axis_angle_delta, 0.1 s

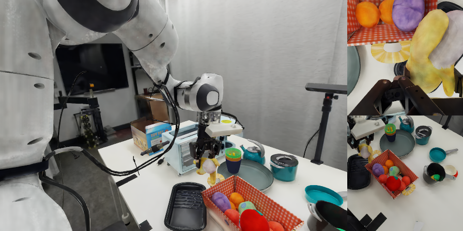R 507 159 184, -19 -1 -98, -97 14 19, 54. Camera 104 -282 570, 52 81 -28, 82 -56 -10

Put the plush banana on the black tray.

position: -3.9 7.3 -3.0; rotation: -0.20 0.34 -0.92 15.1; gripper: 1.5
